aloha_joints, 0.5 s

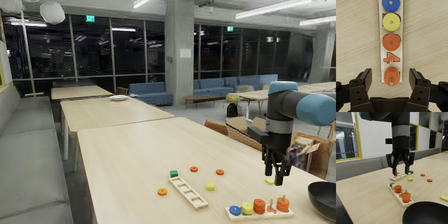R joints -215 -94 124 -120 -90 -84, 412 -123 138, 0 1 -100, 76 -65 -1, 52. Camera 188 569 509, 70 -68 -23, -70 -71 -1
[-3.749, -1.641, 2.165, -2.090, -1.569, -1.472, 0.61]

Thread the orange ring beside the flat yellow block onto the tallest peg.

[-3.718, -1.681, 2.084, -1.974, -1.569, -1.442, 0.62]
